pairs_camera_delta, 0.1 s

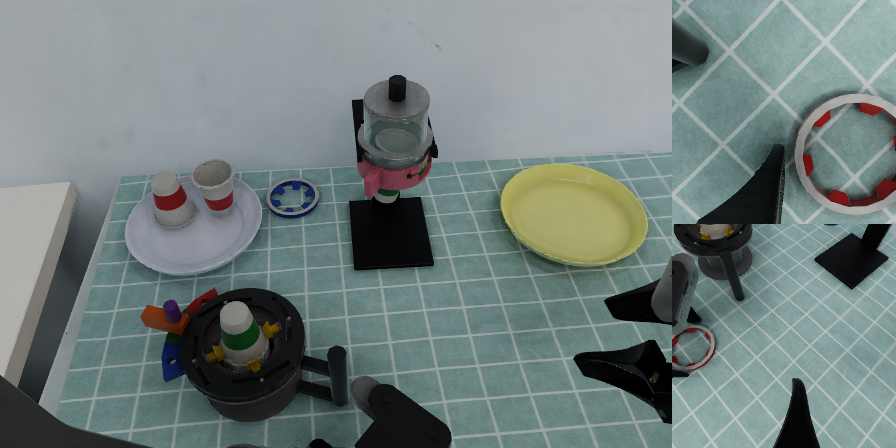R 225 92 468, -56 15 82, 61 -59 53, 60. L 35 271 530, 26 45 86, 76 45 -47, 88. Camera 586, -4 -68 -73

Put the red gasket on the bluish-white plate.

R: position x=+0 y=+0 z=+0 rotation rx=+0.0 ry=+0.0 rz=-0.1 grip=+1 | L: position x=+3 y=-2 z=+0 rotation rx=+0.0 ry=+0.0 rz=+0.1 grip=+1
